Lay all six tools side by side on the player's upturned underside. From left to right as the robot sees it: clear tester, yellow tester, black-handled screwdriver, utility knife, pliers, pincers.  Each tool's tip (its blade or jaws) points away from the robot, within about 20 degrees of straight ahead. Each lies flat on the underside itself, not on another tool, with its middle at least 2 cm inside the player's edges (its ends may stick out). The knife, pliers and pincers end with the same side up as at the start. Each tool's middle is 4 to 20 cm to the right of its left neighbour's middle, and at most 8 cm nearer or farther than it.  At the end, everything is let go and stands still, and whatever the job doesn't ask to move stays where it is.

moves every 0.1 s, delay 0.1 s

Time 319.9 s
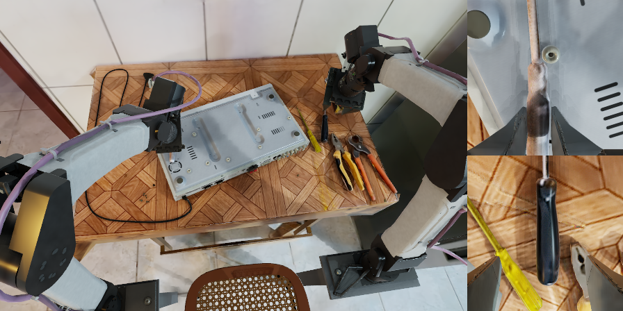C563 R581649366509591541598499480054 L465657335496588548600499509014

L492504503501497502490
L493502504501497501490
L493501504
L493501504
L493501504
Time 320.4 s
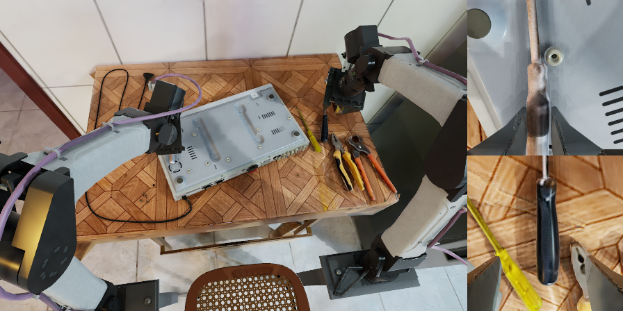C563 R581649366509591541598499480054 L464658335496588548600500510014

L493501504
L494501503
L495500502
L498500501
hold
hold
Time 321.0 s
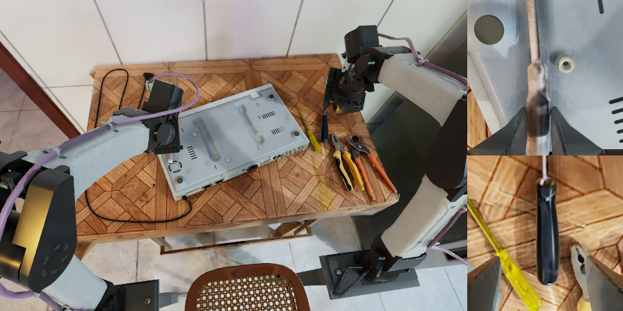C563 R581649366509591541598499480054 L463659336494587548599500512014

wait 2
R501509491497499500500 L500500500500500500519
R502517482495498499500 L500500500500500500519
R503530481495498499500 L502482506503500499516
R502540481496498500500 L504463513507500498500
R502540485497498500500 L503446512507500498500
